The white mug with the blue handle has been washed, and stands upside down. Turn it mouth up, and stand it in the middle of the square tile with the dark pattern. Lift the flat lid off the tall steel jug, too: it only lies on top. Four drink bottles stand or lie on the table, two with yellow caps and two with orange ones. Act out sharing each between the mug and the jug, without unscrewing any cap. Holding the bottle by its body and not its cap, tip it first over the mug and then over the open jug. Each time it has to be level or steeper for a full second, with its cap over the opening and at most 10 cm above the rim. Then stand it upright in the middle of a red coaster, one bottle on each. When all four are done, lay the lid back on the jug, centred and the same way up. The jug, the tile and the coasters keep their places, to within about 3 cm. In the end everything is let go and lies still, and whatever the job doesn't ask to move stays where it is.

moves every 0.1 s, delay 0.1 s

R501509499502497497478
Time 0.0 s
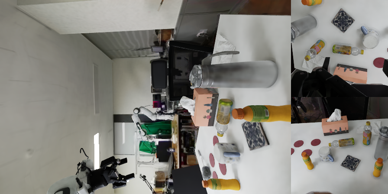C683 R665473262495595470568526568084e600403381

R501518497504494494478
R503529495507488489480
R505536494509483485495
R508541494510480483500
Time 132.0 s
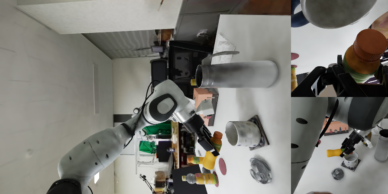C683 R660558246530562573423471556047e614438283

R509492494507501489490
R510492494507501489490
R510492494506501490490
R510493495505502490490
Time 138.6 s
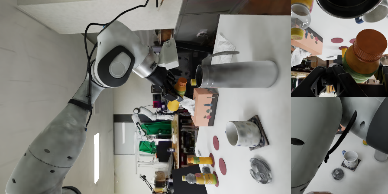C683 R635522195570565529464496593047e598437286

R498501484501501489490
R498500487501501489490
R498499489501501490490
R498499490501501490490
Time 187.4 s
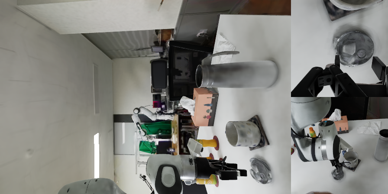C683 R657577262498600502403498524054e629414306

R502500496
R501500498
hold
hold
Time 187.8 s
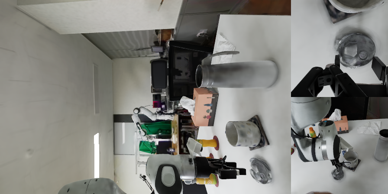C683 R657577261499600500403499525054e629414305

hold
hold
R500510500500499500500
R499518499500498500500
R500524499
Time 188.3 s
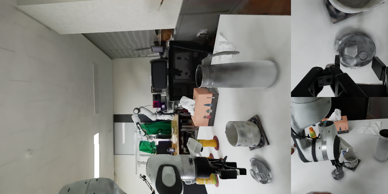C683 R657578261499600500403499525054e630415305

R500525499
R501523499
R501519499
R501514498
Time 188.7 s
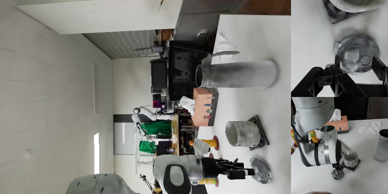C683 R657585261499600500403499524054e633419300

R501511498
R500509498
R500509499
R500508499
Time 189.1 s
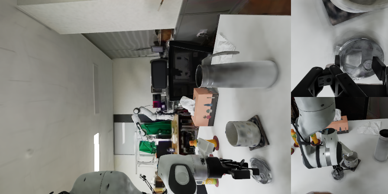C683 R657588261499600500403499524054e635422297

R500506499
R500503499
hold
hold
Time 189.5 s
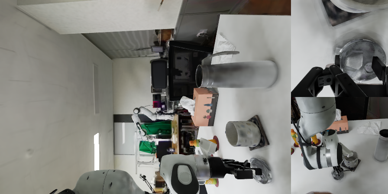C683 R657590260499600500403499524054e635424296

hold
hold
R500499500500500500460
R500499500500500500460
R500499500500500500460
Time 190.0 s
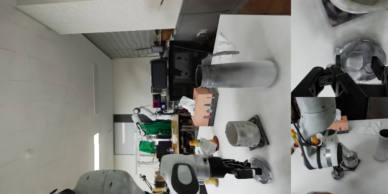C683 R657590260499600500403499524045e635424296

R500499500500500500463
R498500502500500500472
R498500502500500500473
R498500502500500500473
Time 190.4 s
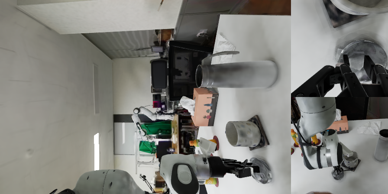C683 R657590260500600500403500524027e635424296

R499500503
R499500503
R499500503
R499500503
R498489502
R498477502
R495457501502502501490
R493438499504505501490
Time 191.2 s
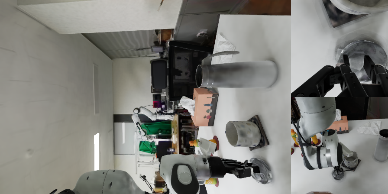C683 R657589260500600500403500524027e634423297

R487420492505508502490
R485432492504506502490
R480429491504506503490
R479431489505507502490
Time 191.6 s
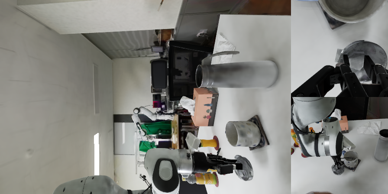C683 R655573257499600504405497531027e625413306

R479427482506508501490
R477426469505509501490
R476427459505509500490
R478435451504509499490
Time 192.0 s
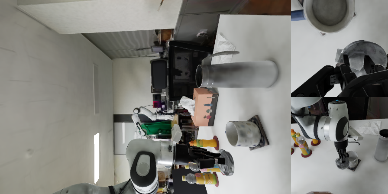C683 R648555251496600509409493541027e621405318

R480442446504509498490
R484455447503508497490
R488464451503507496490
R492472454503506495490
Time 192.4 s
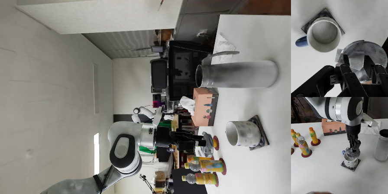C683 R638539236494599510414490551027e619404321

R499483466503504495490
R500486464503504495490
R499487461502505495490
R496484455502506495490
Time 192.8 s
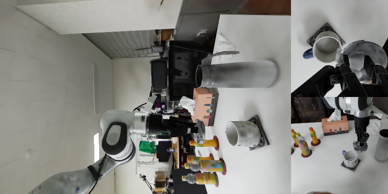C683 R634534225495599510417491555027e618405318

R498486463502505495490
R497487461501506495490
R496487459500506496490
R494486454499507496490
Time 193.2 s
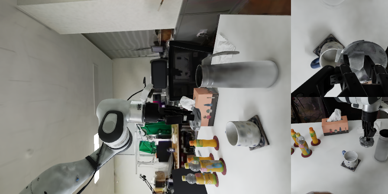C683 R631531216497600509420492559027e616408313

R497488462500505496490
R495489460499505497490
R494490458498506497490
R492490456498506497490
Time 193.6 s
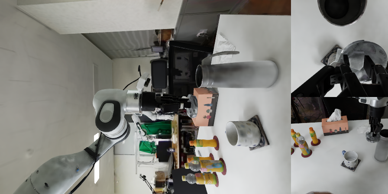C683 R627528204498600505424495565027e615411307

R489492453497506498490
R489493455497505498490
R492495462498504498490
R494497467
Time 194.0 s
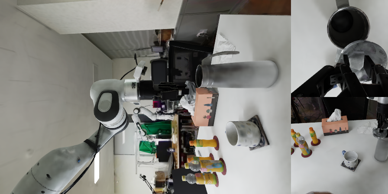C683 R623527193499600501428499570027e613415302

R495499471
R496499475
R498498480
R499499483
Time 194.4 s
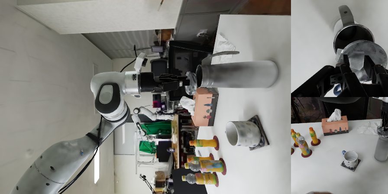C683 R620528186499600499430500571027e612419298

R499499486
R499500487
R499500488
R500502490
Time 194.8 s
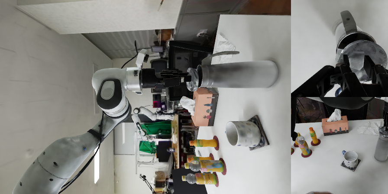C683 R619529183499600499430500572027e612422295

R501503491
R502502493
R502499493
R503497494
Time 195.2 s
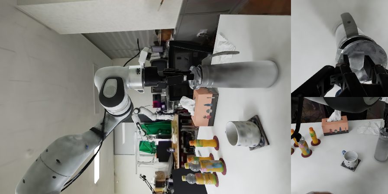C683 R618531182499600500430499572027e612423294

R503495494
R503494494
R503494495
R503495496
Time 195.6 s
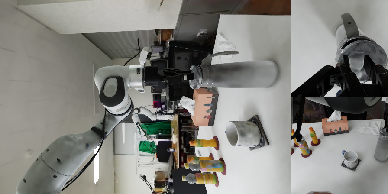C683 R618531181499600500430499572027e612424293

R503497497
R503500499
R502501500
hold
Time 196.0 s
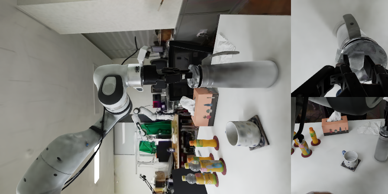C683 R619530180499600500430499571027e611424292

hold
hold
hold
R502499501
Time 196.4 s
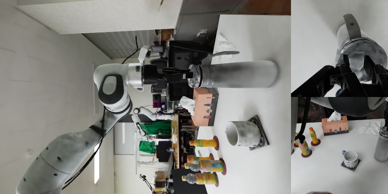C683 R619531180500600501429500571027e611425292

R502499501
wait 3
R500501500
R500503500
R500505499
R500506499
R500506499500501500514
R500505499499501500513
R500504498499501500513
R500504498499501500506
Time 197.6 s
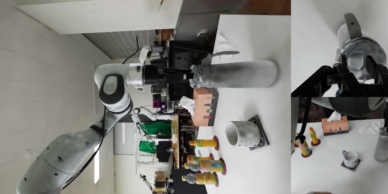C683 R619531180500600501429500571037e611425292

R500504498
R500504498
R500503498
R500503498
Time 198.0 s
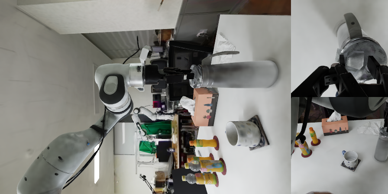C683 R619532180500600501429500571040e611425292

hold
hold
hold
R500489501
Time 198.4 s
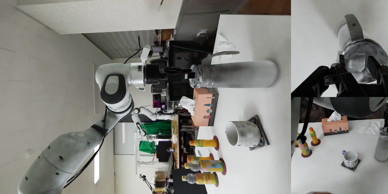C683 R619532179501600500429500571040e611426292

R501479501
R501459501
R500441503
R500428506502500501540
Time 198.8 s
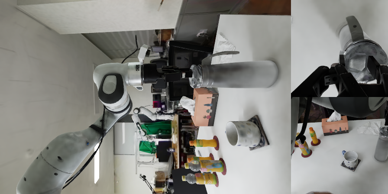C683 R619528178501600499430502571040e611425292

R501423507502499501540
R502443508502499501540
R502466507502498500530
R502487507502498500519
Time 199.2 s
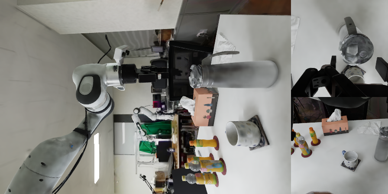C683 R618509178500600498431501572071e612420296

R501497506503498500508
R501498506503498500500
R501498506
R501498504
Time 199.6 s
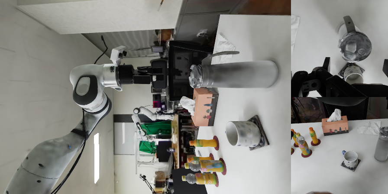C683 R618508179500600499431501572084e612420297

R501497502
R500497500
R499497499
R499498499
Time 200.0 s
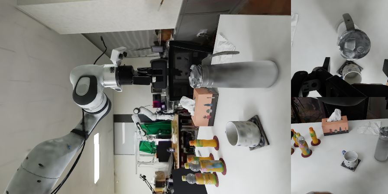C683 R619507180500600501429500571084e612420297

hold
hold
hold
hold
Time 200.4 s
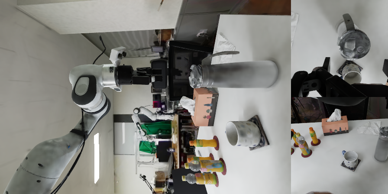C683 R619507180500600501429500571084e612420297

hold
hold
hold
hold
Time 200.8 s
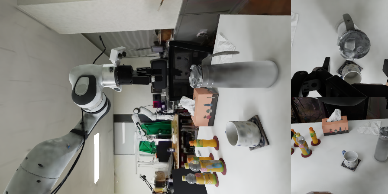C683 R619507180500600501429500571084e612420297

hold
hold
hold
hold
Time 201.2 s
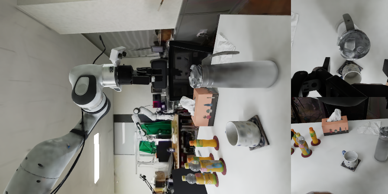C683 R619507180500600501429500571084e612420297

hold
hold
hold
